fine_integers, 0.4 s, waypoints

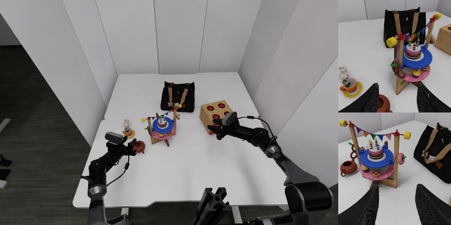R 401 -126 305, 60 72 -34, 77 -64 1, 41. L 322 276 294, 86 -33 -38, -36 -93 1, 41. Camera -129 78 961, 68 1 -73, 0 -100 -2
40106,-12609,30486,-20265,-9588,-14197,4107,32227,27558,29378,24103,-4375,16099,4149

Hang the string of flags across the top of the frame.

39911,-12464,30469,-20184,-9603,-14118,4168,32172,27572,29473,24063,-4363,16188,4234
